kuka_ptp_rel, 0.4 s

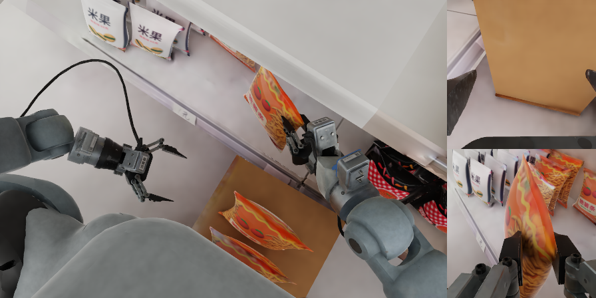R joints -26 36 -42 123 59 -23 10, 395 51 255, 45 73 -52, 83 -55 -6, 23. L joints 110 -29 -24 -100 -23 -30 39, 183 184 105, 27 -86 -43, -96 -30 0, 101. Camera 112 21 1080, 18 12 -98, 54 -84 0

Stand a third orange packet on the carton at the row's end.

R: PTP_REL {A1 5.26, A2 -11.15, A3 2.09, A4 9.53, A5 4.94, A6 -1.59, A7 -9.61}
R: GRIP(0.0)
L: GRIP(101.4)
